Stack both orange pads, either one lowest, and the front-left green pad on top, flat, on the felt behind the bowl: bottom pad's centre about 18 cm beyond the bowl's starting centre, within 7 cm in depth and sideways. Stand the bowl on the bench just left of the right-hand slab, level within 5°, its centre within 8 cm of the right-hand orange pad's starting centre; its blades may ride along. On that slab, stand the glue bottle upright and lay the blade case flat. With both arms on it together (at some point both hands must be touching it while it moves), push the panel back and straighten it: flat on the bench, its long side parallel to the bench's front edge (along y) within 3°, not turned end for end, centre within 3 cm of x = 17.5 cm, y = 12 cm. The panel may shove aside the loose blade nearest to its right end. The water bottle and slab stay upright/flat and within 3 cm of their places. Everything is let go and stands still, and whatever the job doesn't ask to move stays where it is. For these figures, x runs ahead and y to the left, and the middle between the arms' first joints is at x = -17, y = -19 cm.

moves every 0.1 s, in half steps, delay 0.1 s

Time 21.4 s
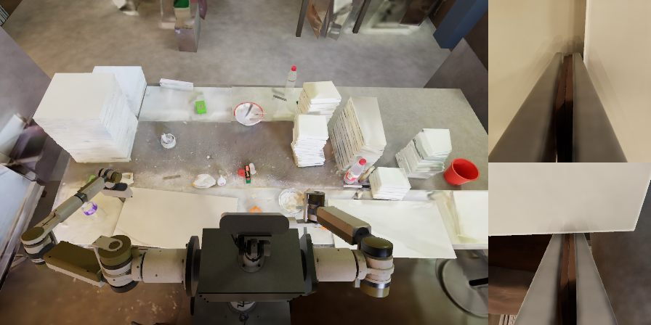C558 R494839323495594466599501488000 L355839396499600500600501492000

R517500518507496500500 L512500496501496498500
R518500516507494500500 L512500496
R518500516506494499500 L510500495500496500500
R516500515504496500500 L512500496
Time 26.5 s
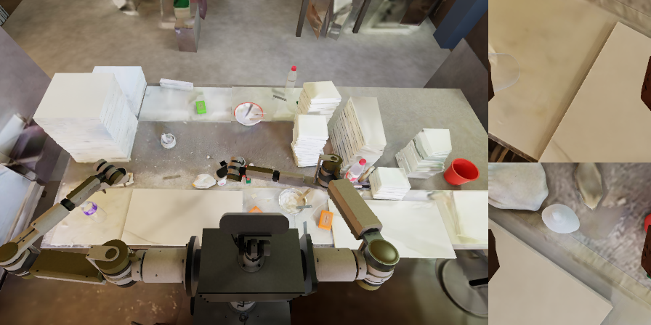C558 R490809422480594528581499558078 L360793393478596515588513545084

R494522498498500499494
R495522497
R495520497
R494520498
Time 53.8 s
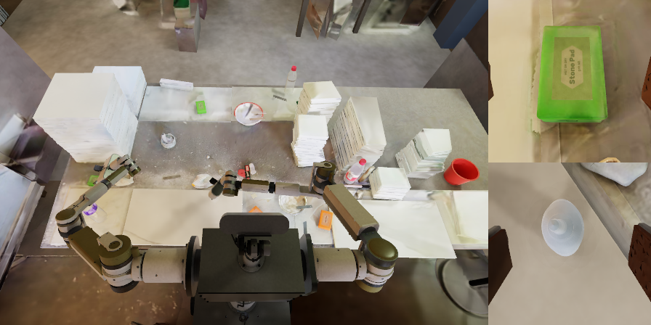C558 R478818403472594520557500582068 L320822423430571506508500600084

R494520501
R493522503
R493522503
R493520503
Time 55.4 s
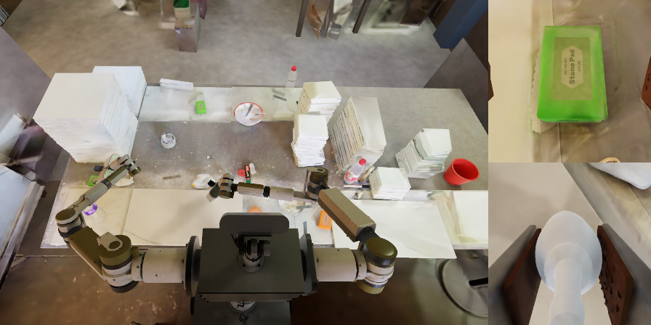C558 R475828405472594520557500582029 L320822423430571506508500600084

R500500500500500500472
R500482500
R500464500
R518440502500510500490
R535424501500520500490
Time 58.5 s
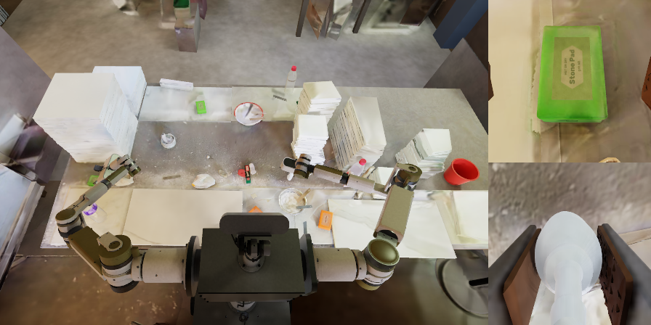C558 R586813426501596527594508467029 L320822423430571506508500600084

R740550465498546496490
R736540445499544494490
R725530432498542492490
R713520422498542492490
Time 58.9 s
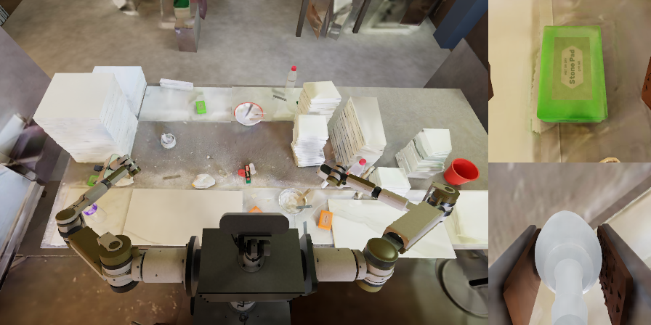C558 R635823418512597524578506438029 L320822423430571506508500600084

R690508417501538491490
R672500415501532491490
R648494419501528491490
R625490425501524491490
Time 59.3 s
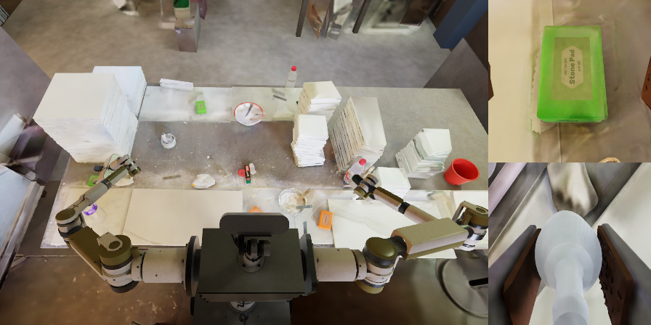C558 R674824401523595520559502419029 L320822423430571506508500600084

R599488437500518493490
R570490452500514496490
R540494473501508498490
R516498489
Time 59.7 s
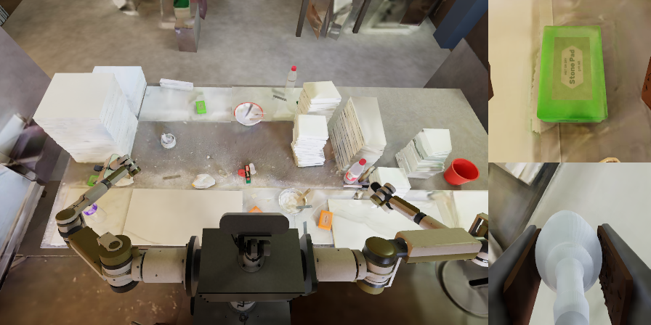C558 R692822389529594517549501413029 L320822423430571506508500600084

R502500497
hold
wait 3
R500506500
R500514500
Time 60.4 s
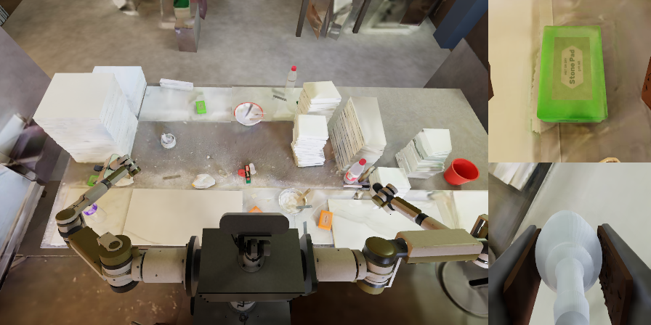C558 R693822388529594517548501412029 L320822423430571506508500600084

R500516500
R500516500
R500518500
R500518500
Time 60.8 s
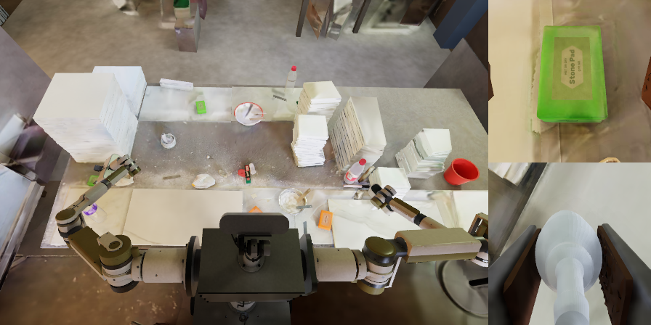C558 R693826389529594517548501413029 L320822423430571506508500600084

R500516500
R500512500
R498508499
R500504500
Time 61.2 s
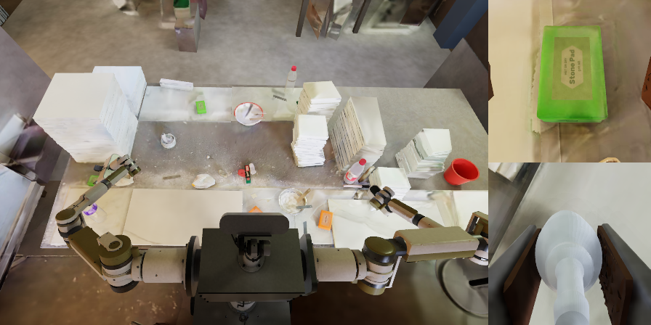C558 R693829389529594517548501413029 L320822423430571506508500600084

R500502500500500500540
R500500500500500500540
R500500500498500499528
hold
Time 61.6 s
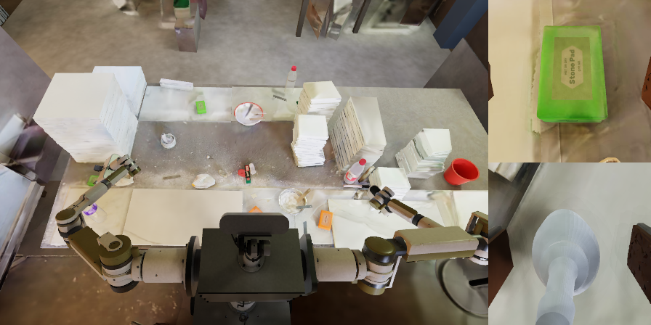C558 R693829389530594517549500413068 L320822423430571506508500600084

hold
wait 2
R495480497
R490462494
R477434492500498500515
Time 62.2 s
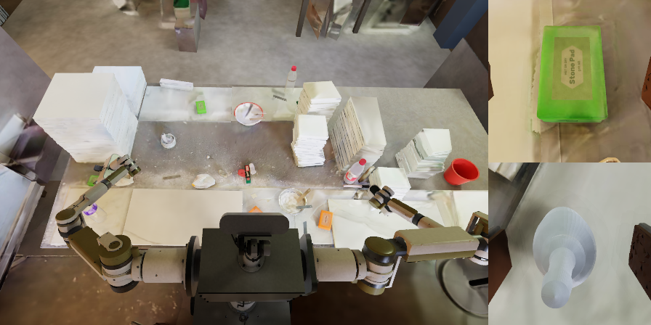C558 R693827388530594516548500412069 L320822423430571506508500600084

R466412490496494500515
R456420496488482497500
R451436500482474495500
R469466504489484498500
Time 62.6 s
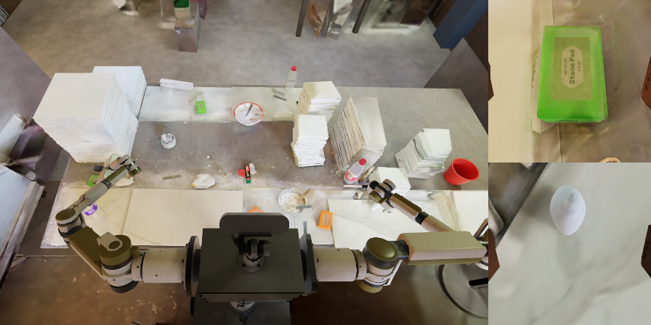C558 R685811385531595511556491418084 L320822423430571506508500600084

R490490508
hold
hold
R487504501497498501500
R457510504492494502500
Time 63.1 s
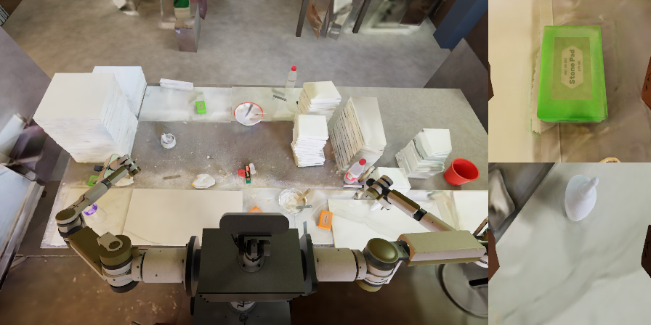C558 R682808386530595510560489421084 L320822423430571506508500600084

R420518506487486501500
R387524507480478502500
R364522502476472501500
R350516498475466498500
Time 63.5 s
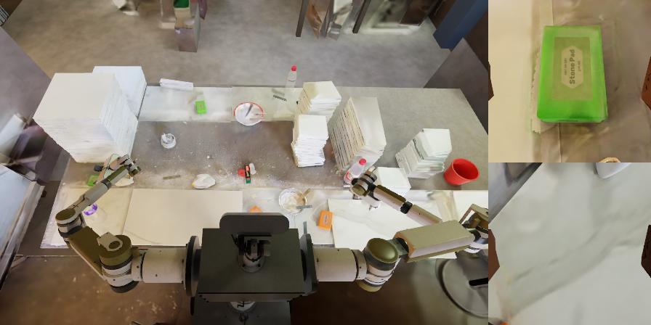C558 R664812386529596501569480430084 L320822423430571506508500600084

R348508489474464496500
R354500484476464497500
R371494480480466494500
R394490480484470495500
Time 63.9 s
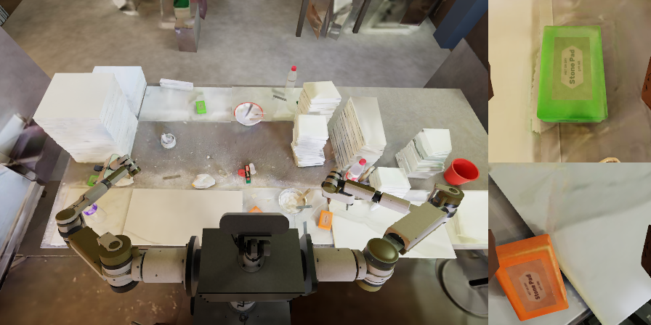C558 R633813382534594491583466455084 L320822423430571506508500600084

R421490483489476495500
R454492490493486496500
R481498497
R494500501
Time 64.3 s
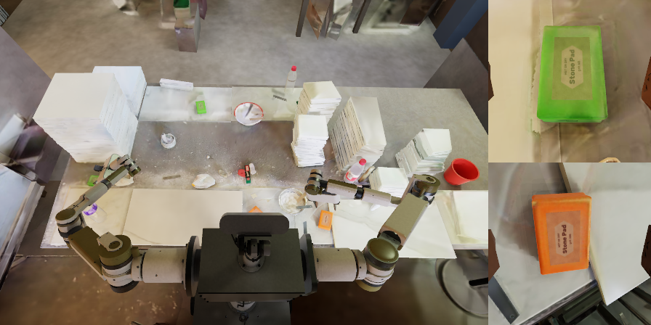C558 R619811380538592489587460470084 L320822423430571506508500600084

hold
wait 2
R502508497500500504500
R505516492498500506500
R508518491498502506500
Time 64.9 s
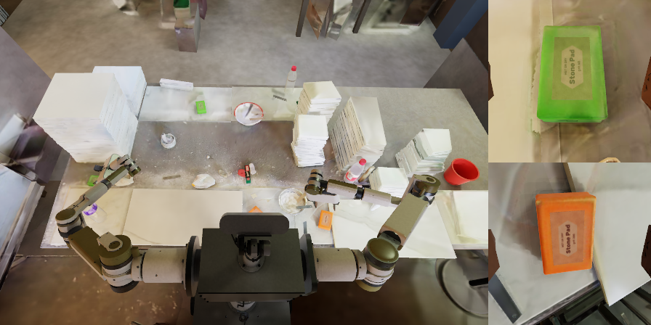C558 R619812379537592489588462470084 L320822423430571506508500600084

R505518492498502506500
R506518490498500506500
R506518490497500508500
R506518490498502506500
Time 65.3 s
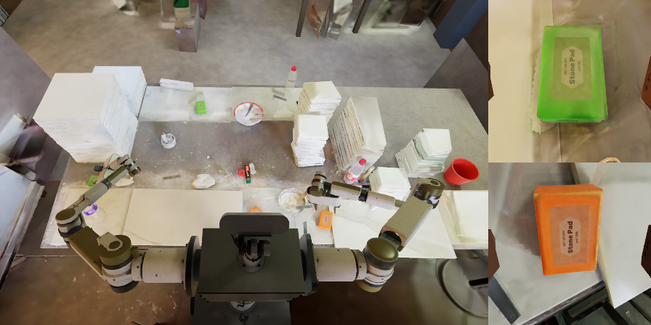C558 R620816377531594488589466470084 L320822423430571506508500600084

R506520490498502506500
R506520490497500508500
R508518491498500506500
R506518490498502506500
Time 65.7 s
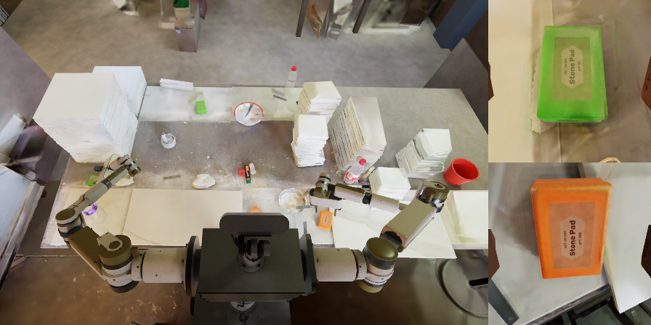C558 R621821376526596487591471470084 L320822423430571506508500600084

R505518492498502506500
R508518491498500506500
R506520490497500508500
R506518490498502506500
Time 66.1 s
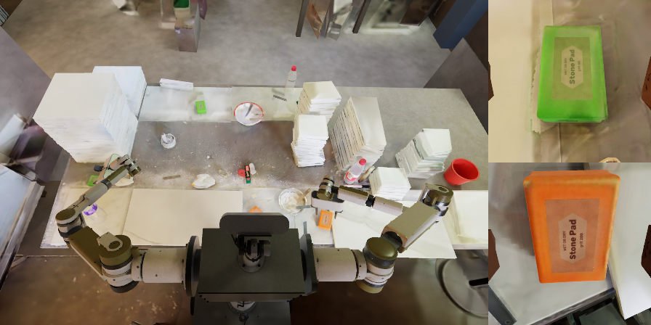C558 R622825374521597486592476470084 L320822423430571506508500600084

R506518490498502506500
R505520492498500506500
R505518492498500506500
R505518492
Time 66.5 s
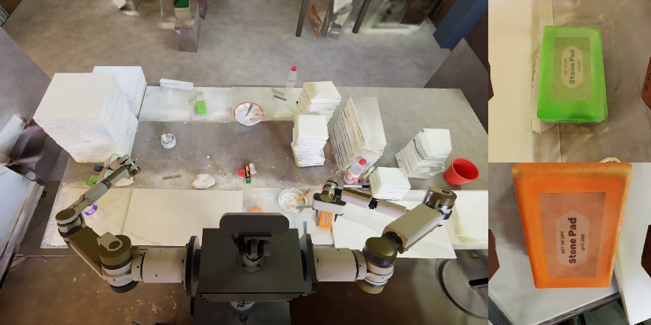C558 R623829372516598484593480470084 L320822423430571506508500600084

R506520494
R503520495
R503520495
R502516497
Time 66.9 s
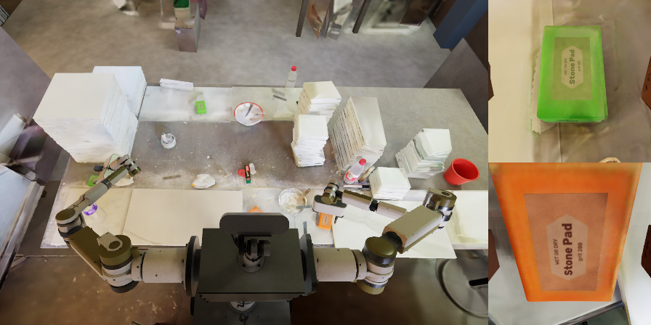C558 R624833371515598484593481470084 L320822423430571506508500600084

R501512498
R501506498
R501504498
R500502500500500500460
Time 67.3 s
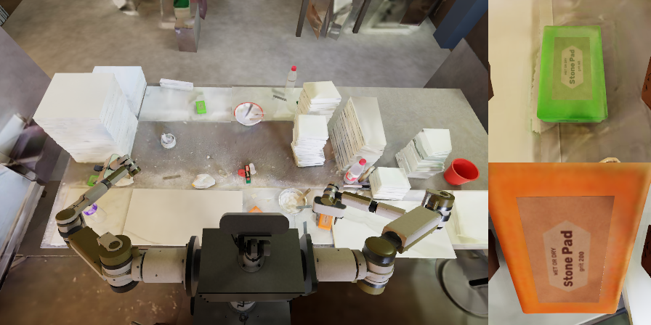C558 R624835370515598484593481470084 L320822423430571506508500600084

R500500500500500500460
R500500500500500500460
R500500500500500500460
R500500500500500500460
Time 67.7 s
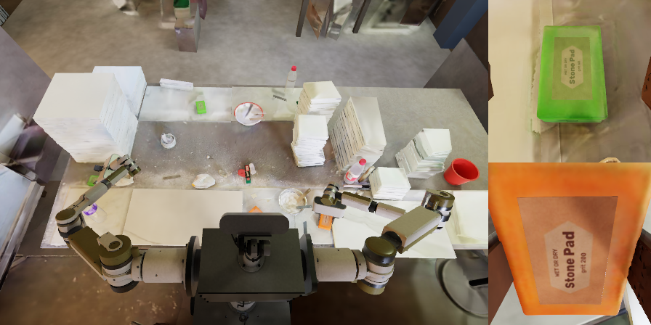C558 R624835370515598484593481470058 L320822423430571506508500600084

R500500500500500500460
R500480500
R500462500
R483440513501510503490
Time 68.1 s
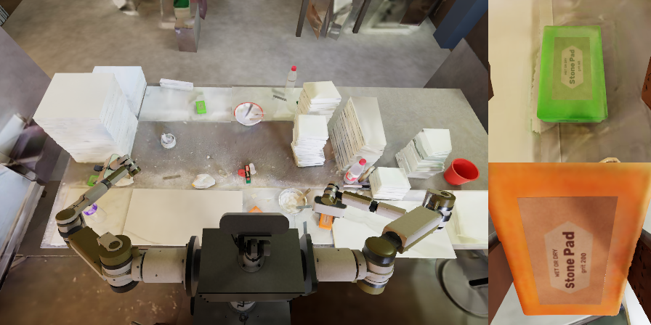C558 R625833370515598484593481470058 L320822423430571506508500600084

R467424522503520507490
R454422532505528510490
R446426537504534512490
R444426540504534512490
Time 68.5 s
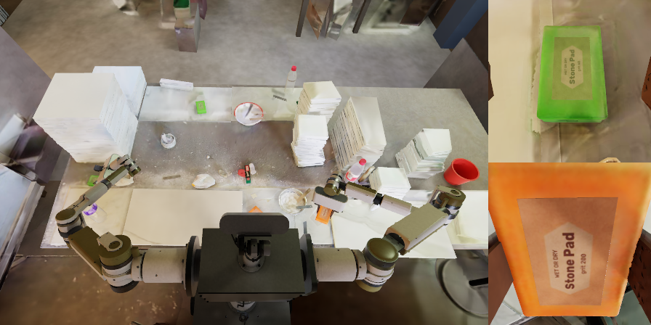C558 R617817374506598483587486453058 L320822423430571506508500600084

R444426540505534510490
R442426539505534510490
R442426539504532512490
R444426540505528510490
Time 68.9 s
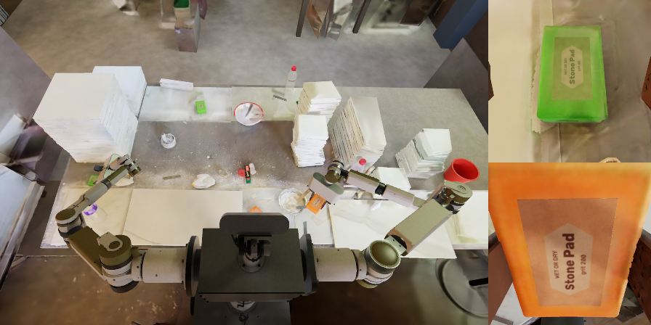C558 R604802382493599486573495431058 L320822423430571506508500600084

R443428537505524508490
R448434533502512504490
R455442531
R475468517
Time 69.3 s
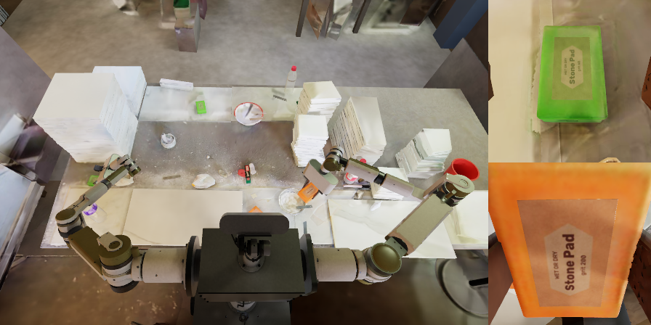C558 R592787389487598489562500422058 L320822423430571506508500600084

R494492506
hold
hold
R498502506
R494508520501500503490
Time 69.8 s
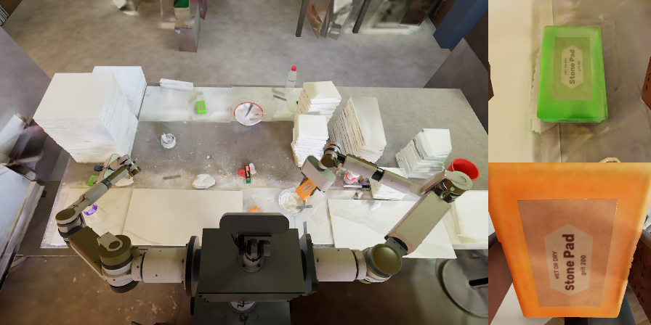C558 R590785391487599489562500422058 L320822423430571506508500600084

R486518541
R481528559
R476538572499500502490
R473546580
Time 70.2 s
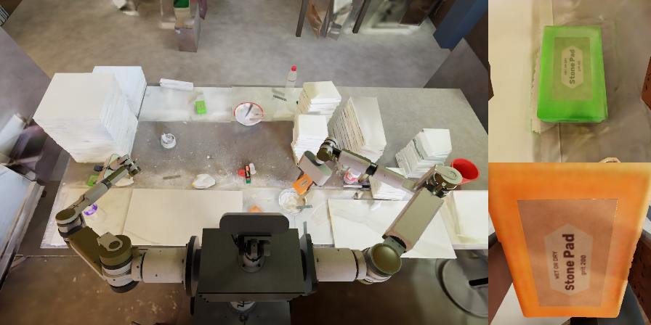C558 R587789401485598490562501422058 L320822423430571506508500600084

R470554585499500502490
R465564585
R465570582
R466576576
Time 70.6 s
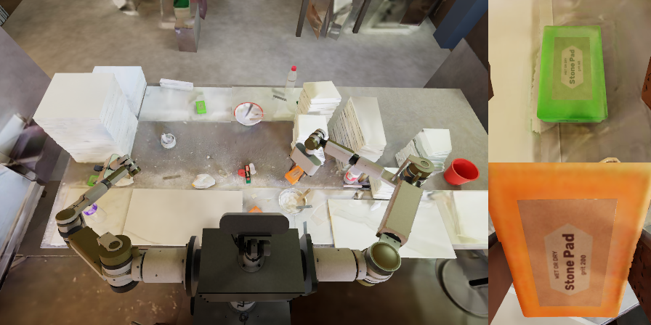C558 R581801420484598490562502422058 L320822423430571506508500600084

R467578567
R467578555
R472574544
R476568534499500497490
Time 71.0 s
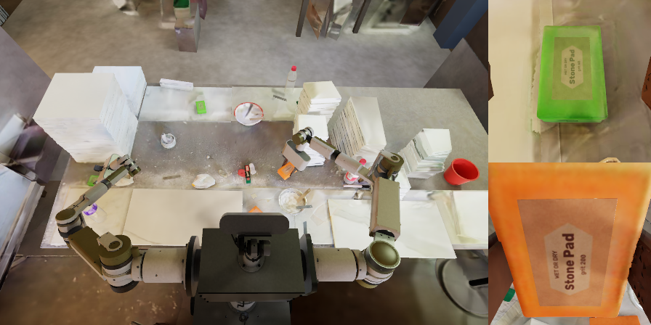C558 R575818435484598490562502422058 L320822423430571506508500600084

R480562525
R482550517
R489536510499500497490
R493522503
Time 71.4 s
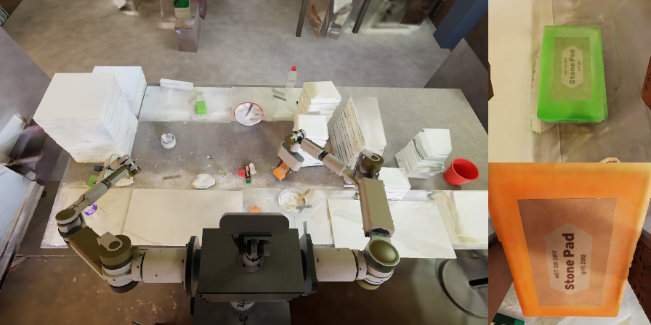C558 R572829440486598490562501422058 L320822423430571506508500600084

R494508501
hold
hold
hold
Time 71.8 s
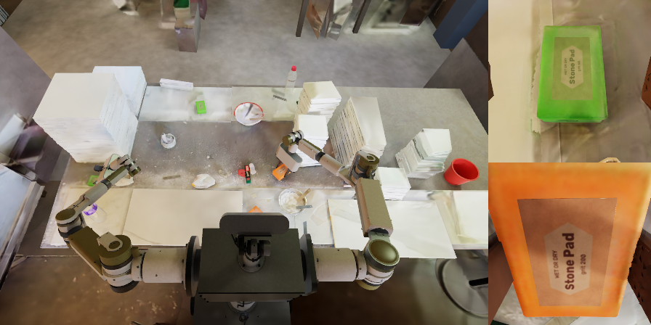C558 R571831441486598489562500422058 L320822423430571506508500600084

hold
R500506500
R500514500
R501518498
R500516500
R500518500
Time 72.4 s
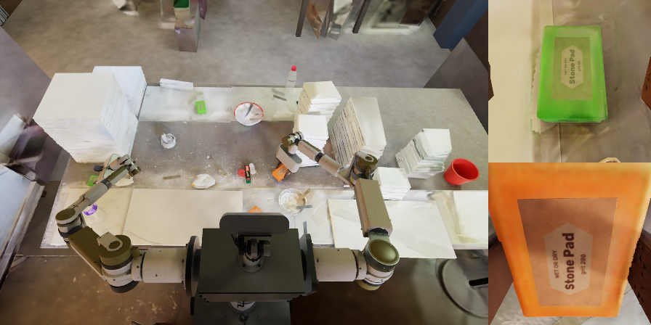C558 R571834441486598489562500422058 L320822423430571506508500600084

R499518497
R499514497
R500512500
R500508500
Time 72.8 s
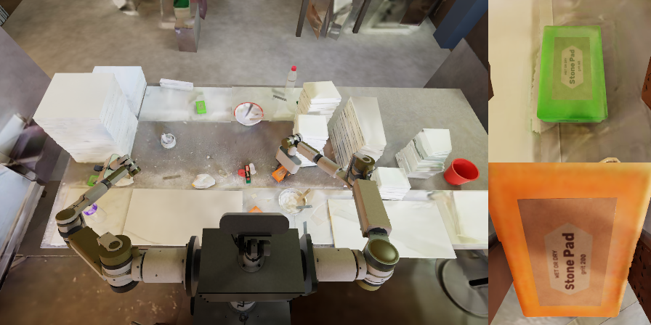C558 R571837441486598489562500422058 L320822423430571506508500600084

R500504500
R500502500500500500525
R500502500500500500525
R500500500500500500515
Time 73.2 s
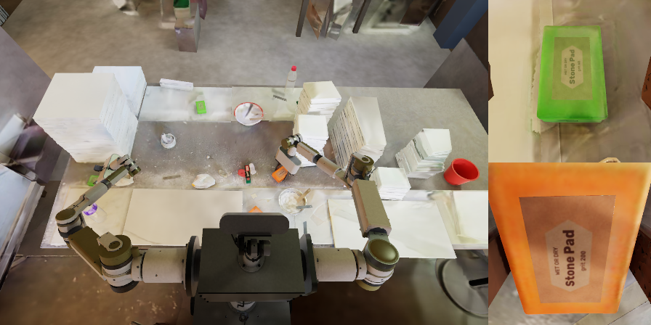C558 R571838441486598489562500422075 L320822423430571506508500600084

hold
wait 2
R500484500
R500468500
R489448502503492499500
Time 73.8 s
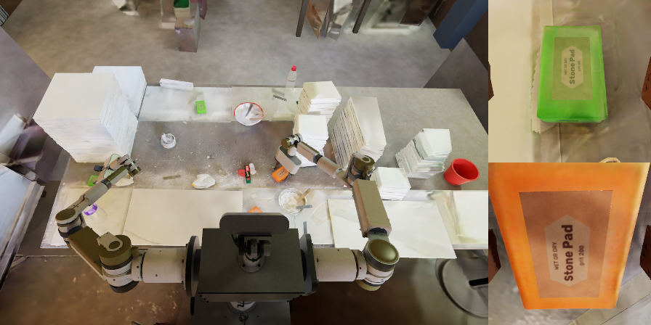C558 R571836440486599489562500422082 L320822423430571506508500600084

R477432502508484498500
R465438504513476494500
R460450503516470494500
R477474502509482496500
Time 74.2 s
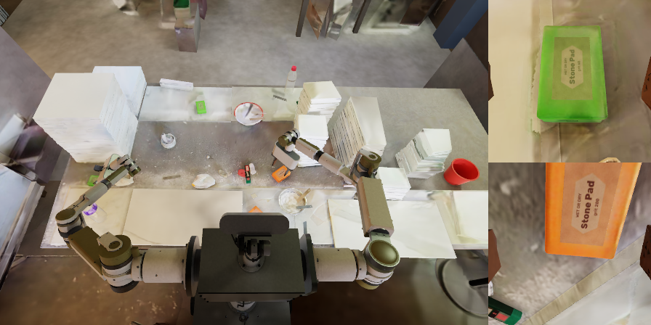C558 R565824441490599495573503431082 L320822423430571506508500600084

R494494501
hold
hold
hold
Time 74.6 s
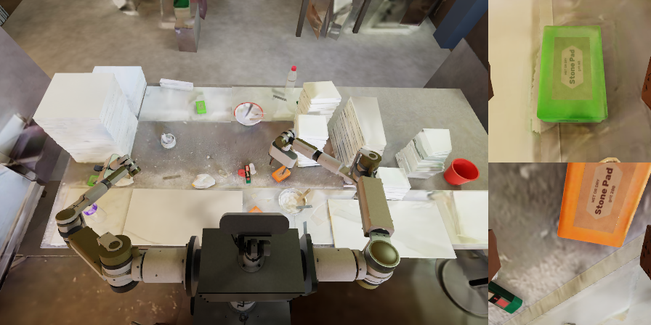C558 R563822441492600497576504435082 L320822423430571506508500600084

hold
R492502502503494499500
R466510505510478495500
R431514508521458490500
R398512509527442487500
R375506504532434487500
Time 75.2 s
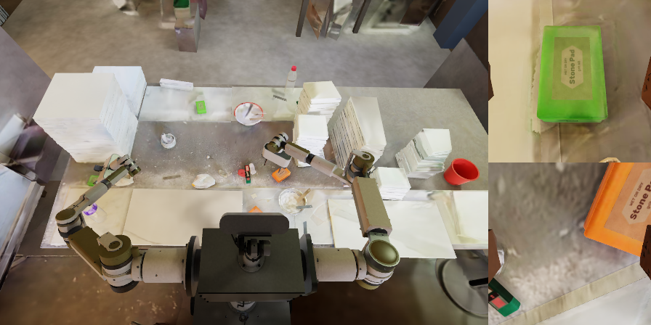C558 R554823443498600507589505456082 L320822423430571506508500600084

R361496499534432488500
R361486492530438490500
R383482487524452492500
R426486489515472495500
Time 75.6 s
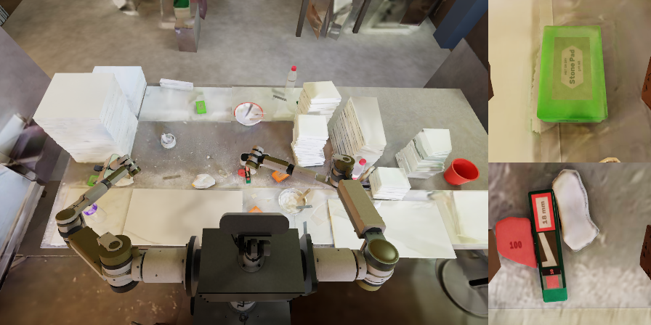C558 R525822444497595530600502503082 L320822423430571506508500600084

R471496493506490499500
R496500500
hold
hold
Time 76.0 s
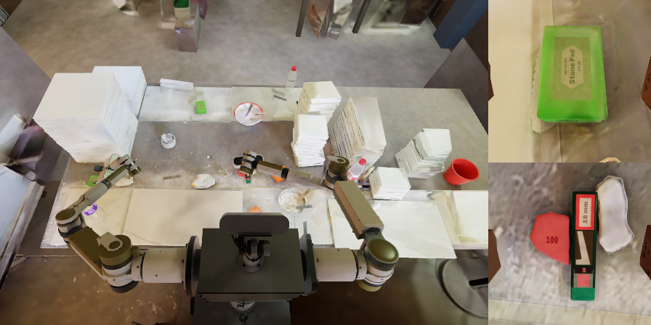C558 R518820443496594534599500512082 L320822423430571506508500600084

hold
R502508494494500498464
R506516487488502500464
R504516486488502500485
R506516487489500498500
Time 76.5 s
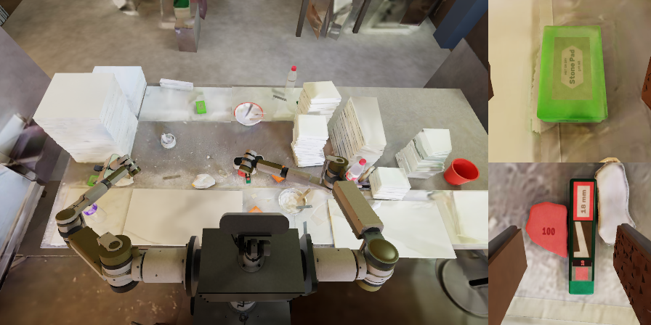C558 R519823441497596529599500511049 L320822423430571506508500600084

R504516486491500499500
R504516486490502501500
R505516484488502500500
R506516487489500498500
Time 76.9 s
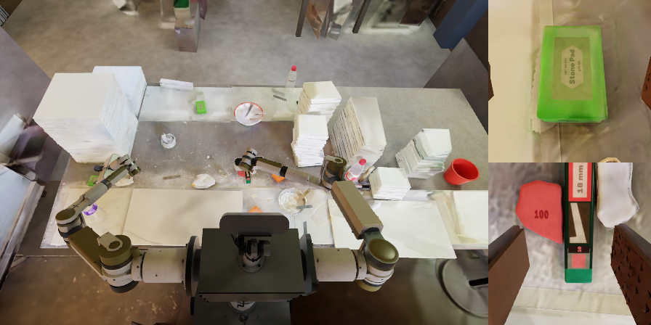C558 R521826438497598522599500511047 L320822423430571506508500600084

R504516486489500498500
R504516486489502498500
R504516486488502500500
R504518486488502500500
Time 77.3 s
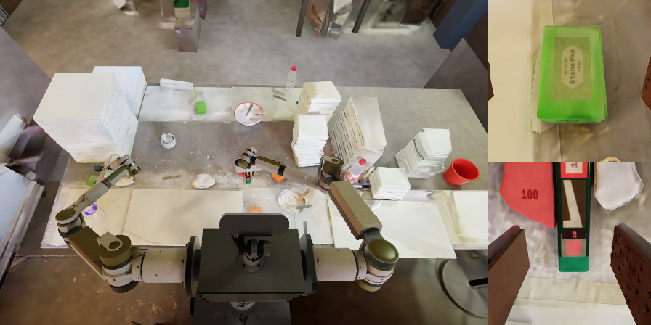C558 R522830435499599513600500510047 L320822423430571506508500600084

R504518486489500498500
R502516485489500498500
R502516485490502501500
R504516486490502501500
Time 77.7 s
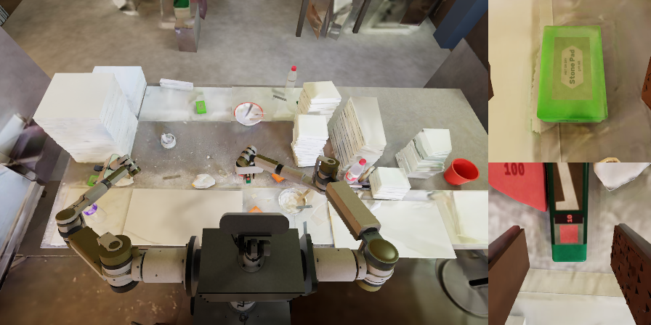C558 R523834432500600505600500509047 L320822423430571506508500600084

R504520490494500498500
R500522496
R499520497
R501518498
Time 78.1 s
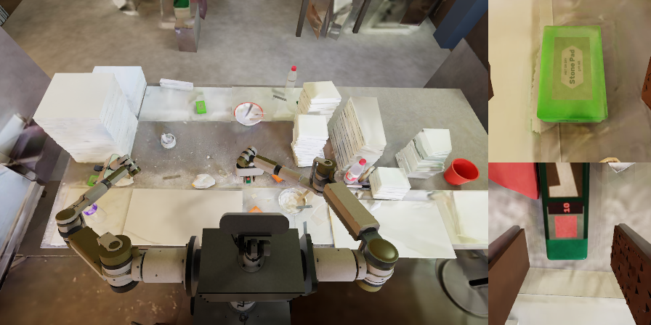C558 R524838430500600501600500509047 L320822423430571506508500600084

R499514497
R498512499
R500508500
R500504500
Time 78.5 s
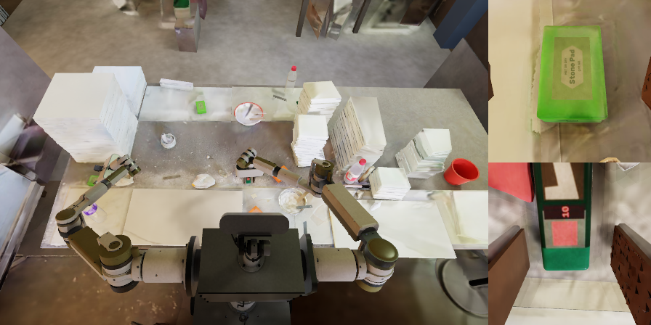C558 R524841430500600501600500509047 L320822423430571506508500600084

R500502500497500501460
R498500499497500501460
R500500500500500500475
R500500500500500500475
